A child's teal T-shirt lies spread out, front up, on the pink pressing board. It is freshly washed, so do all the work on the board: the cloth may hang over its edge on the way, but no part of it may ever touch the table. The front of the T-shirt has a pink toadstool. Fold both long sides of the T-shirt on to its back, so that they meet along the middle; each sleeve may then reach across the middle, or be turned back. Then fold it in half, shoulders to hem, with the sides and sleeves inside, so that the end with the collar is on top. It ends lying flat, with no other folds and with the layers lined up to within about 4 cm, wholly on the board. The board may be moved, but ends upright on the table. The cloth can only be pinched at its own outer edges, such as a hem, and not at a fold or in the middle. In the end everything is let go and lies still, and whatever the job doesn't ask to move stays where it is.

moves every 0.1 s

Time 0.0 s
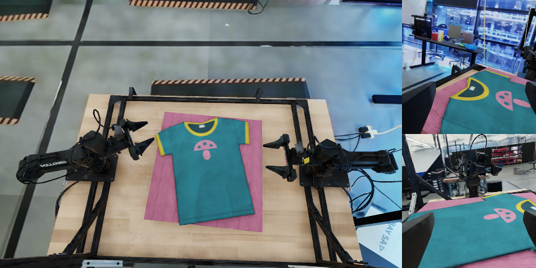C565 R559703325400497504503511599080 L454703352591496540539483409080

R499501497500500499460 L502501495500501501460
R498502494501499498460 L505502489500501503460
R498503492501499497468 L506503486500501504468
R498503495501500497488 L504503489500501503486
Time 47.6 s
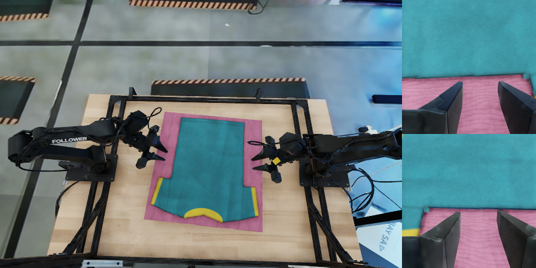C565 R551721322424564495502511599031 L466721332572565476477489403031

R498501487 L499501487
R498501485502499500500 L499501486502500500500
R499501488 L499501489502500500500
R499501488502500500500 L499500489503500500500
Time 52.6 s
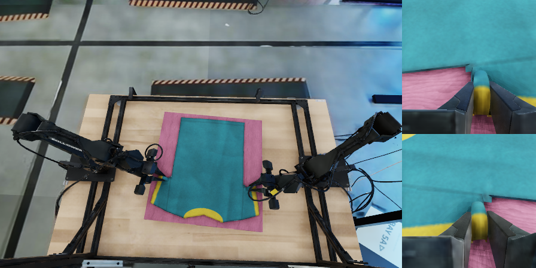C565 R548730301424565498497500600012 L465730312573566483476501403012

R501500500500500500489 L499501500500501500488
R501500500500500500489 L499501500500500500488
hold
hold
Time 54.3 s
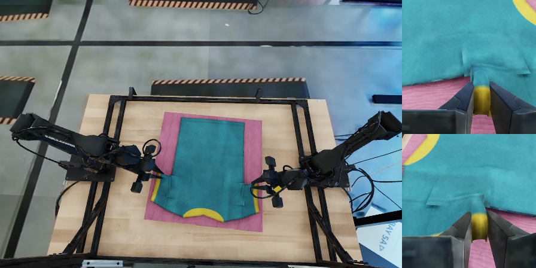C565 R548719301425566498497500600012 L465720312572567482475501403012

R497486499 L504484499
R497487500 L504485500
R496486500 L504485499
R496486500 L505485499
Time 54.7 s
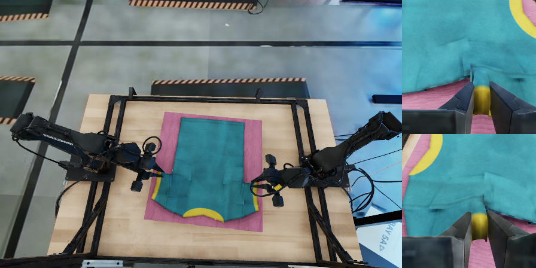C565 R547714301424565498497500600012 L466714312572567482475501403012

R496487500 L505485499
R495488500 L506486500
R494488500 L507485499
R494488500 L507486499
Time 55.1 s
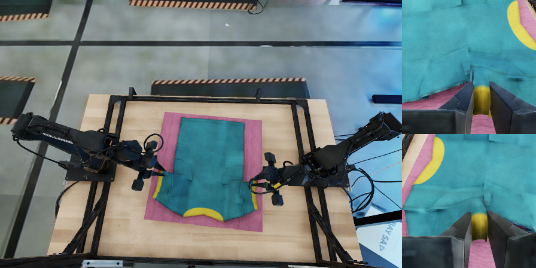C565 R545709302424565498498500600012 L468710311572567482475501403012

R493488501 L507487499
R492488500 L509486499
R492490501 L508487499
R491490500 L509488499
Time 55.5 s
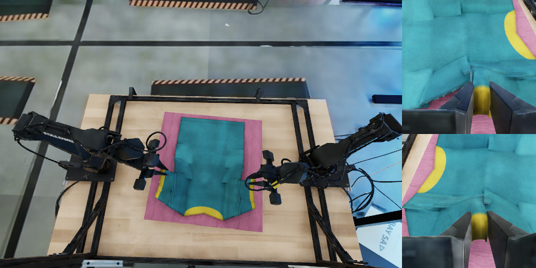C565 R542705302424565498498500600012 L471706311572567482475501403012

R490489500 L511489499
R491491501 L511488499
R490491501 L511490499
R488492501 L512490499
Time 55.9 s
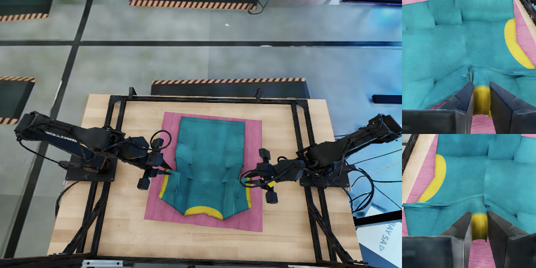C565 R538702302425566498498500600012 L475703310572567482475501403012

R488493501 L512491499
R488495501 L512493499
R487495501 L514494498
R488496500 L513493499
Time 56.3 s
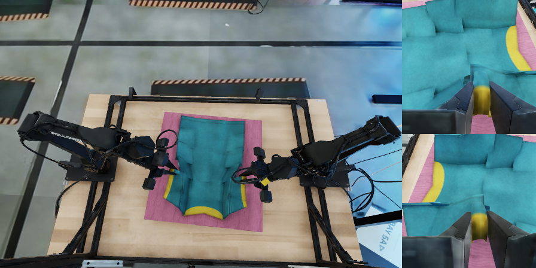C565 R533700303425566498498500600012 L479701310572567482475501403012

R487497501 L513495499
R486499501 L515496499
R487499501 L514498498
R487500501 L514498498
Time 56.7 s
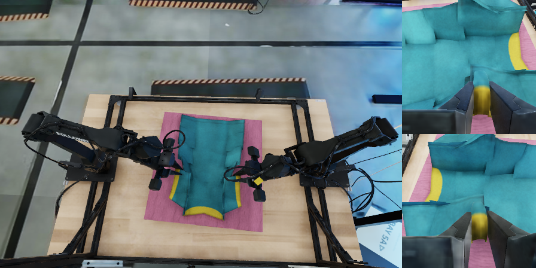C565 R528700304425566498498500600012 L484701309572567482475501403012

R486501501 L514500498
R487501501 L513500498
R488503501 L513501499
R487504501 L513503499
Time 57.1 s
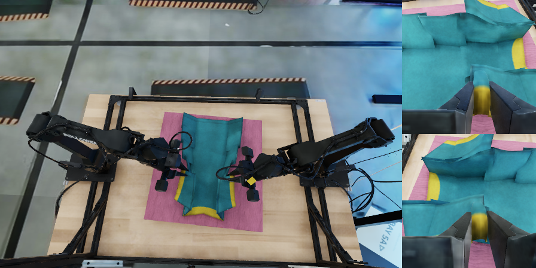C565 R524702304425566498498500600012 L489702309572567482475501403012

R489504501 L512503499
R490505501 L511504498
R489508500 L512505499
R490508500 L511505499
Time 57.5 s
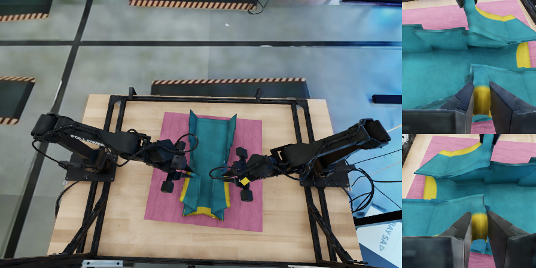C565 R519704304425566498498500600012 L493705308572567482475501403012

R491509501 L510507500
R491510501 L509509499
R493509500 L508508499
R494510500 L507508499
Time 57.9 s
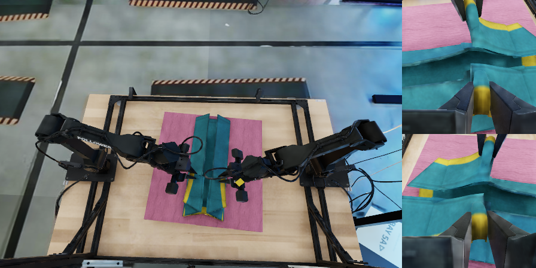C565 R517708305425566498498500600012 L496709308572567482475501403012

R494512501 L507510499
R494511501 L506509500
R495511500 L506509500
R496511500 L505510500
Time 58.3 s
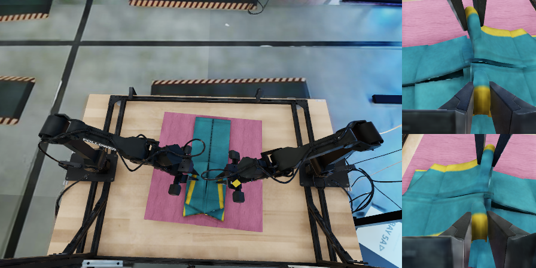C565 R515713305425566498498500600012 L498714308572567482475501403012

R496511500 L504510499
R497510501 L504508499
R498510500 L503508500
R498510500 L503508500
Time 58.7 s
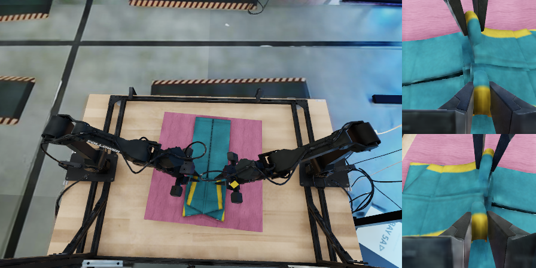C565 R514718305425566498498500600012 L499719308572567482475501403012

R498508500 L503507500
R499507499 L502506500
R499507500 L502505500
R499506500 L502504499
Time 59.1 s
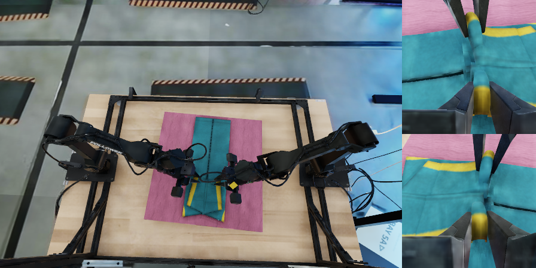C565 R514721305425566498498500600012 L499722308572567482475501403012

R499505500 L502503499
R499505500 L501503500
R499505500 L502503500
R500504499 L502502500
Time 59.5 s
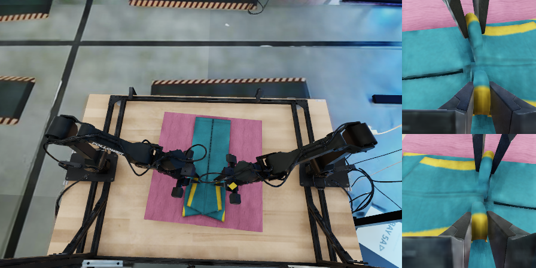C565 R513723305425566498498500600012 L499724308572567482475501403012

R500503499 L501502500
R499504500 L501502500
R499504500 L502502500
R499504500 L502503500
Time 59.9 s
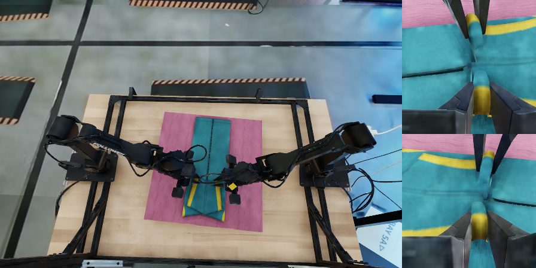C565 R513725305425566498498500600012 L499725308572567482475501403012

R500504500 L501503500
R500505500 L501503499
R499505500 L502503499
R499504500 L501503500
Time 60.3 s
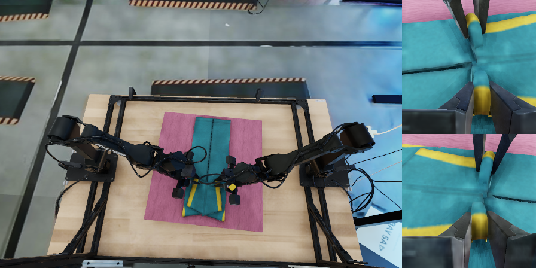C565 R513727305425566498498500600012 L499727308572567482475501403012

L501500500
L502498500
L502498499
L501498500
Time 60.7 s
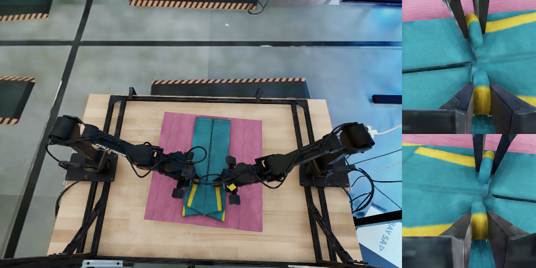C565 R513727305425566498498500600012 L499728308572567482475501403012

L501498500
L501498500
hold
hold
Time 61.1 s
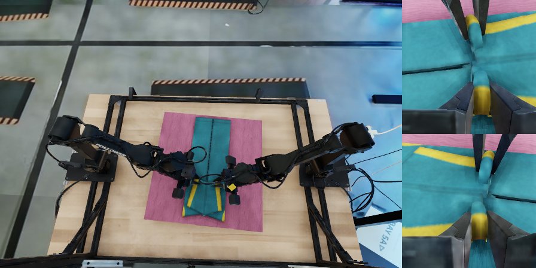C565 R513727305425566498498500600012 L500728308572567482475501403012

hold
hold
hold
hold
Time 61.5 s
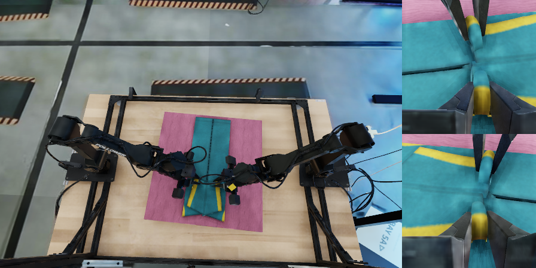C565 R513727305425566498498500600012 L500727308572567482475501403012

hold
R500500499500500500523 L501500500500500500523
R500500500500500500523 L500500499500500500523
R500500500500500500519 L500500500500500500519
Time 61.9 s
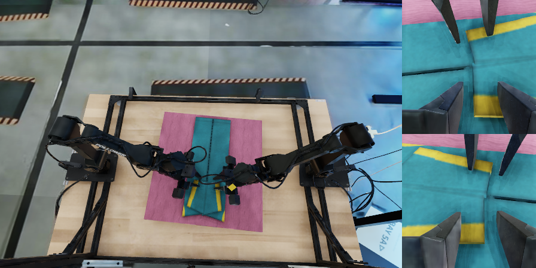C565 R513727305425566498498500600032 L500727307572567482475501403031

hold
hold
hold
hold
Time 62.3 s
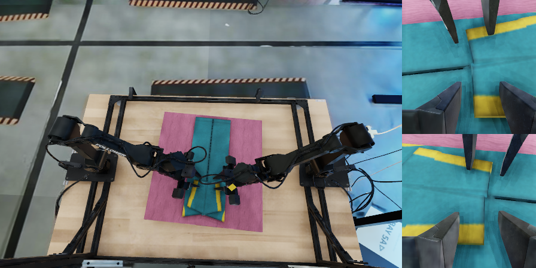C565 R513727305425566498498500600033 L500727307572567482475501403033

R501494500501503501500 L499494500500497499500
R502488499501507503500 L498488500500494497500
R503485499501509504500 L497485499500492496500
R502489500500507503500 L497490499500494498500
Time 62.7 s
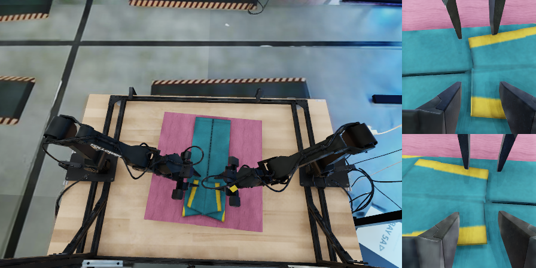C565 R514723305423563505506499600034 L499723307576564488482502402033

R503492496500506502500 L496493496500494498500
R504492492501508503500 L495492493499493497500
R504491490501510504500 L493491491500492495500
R503495495500507503500 L495495495500495497500
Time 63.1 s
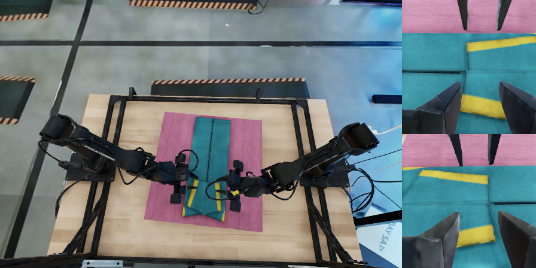C565 R515720302421559514516498599034 L497720305579561495491503400033

R502497493500504502500 L496498493500496498500
R502499489500504502500 L495499490499495498500
R502499486501505502500 L494499486500495498500
R501500492500505501500 L496499491500496499500
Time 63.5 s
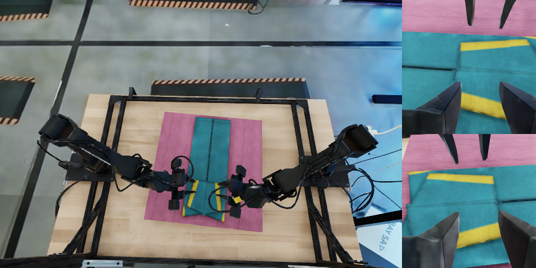C565 R516719298420557519522498598034 L495719301581558499497503400033

R501500491500504501500 L496500491500497499500
R501501489500504502500 L495501489500497499500
R502501486500504502500 L495501486500497498500
R501501491 L497501491
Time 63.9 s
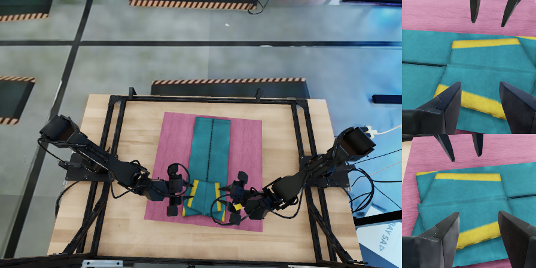C565 R516719293420555523526498596034 L493719296583556503501504400033

R501501490501502501495 L497501491500498499494
R501502488501503501495 L496501489500497499494
R501502485501503501500 L495502486500497499500
R500501490 L497501491
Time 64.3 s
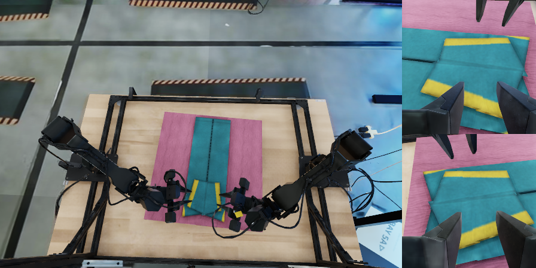C565 R516720288420554526530498595029 L492720292583555505504504400028

R500501491500502501500 L497502491500498500500
R501502489 L497502489500498499500
R501502488500502501500 L496502487500498499500
R500502490500503501500 L497502490
